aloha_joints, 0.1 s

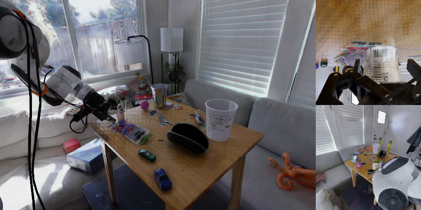R joints 18 12 26 -120 -62 100 136, 513 193 30, 43 -72 -54, 87 50 3, 88. Camera 127 -465 400, 64 66 -39, 71 -71 -3
[0.315, 0.202, 0.453, -2.102, -1.081, 1.738, 2.367, 1.00]

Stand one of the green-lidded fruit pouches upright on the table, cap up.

[0.347, 0.166, 0.492, -2.045, -1.015, 1.648, 2.322, 1.00]
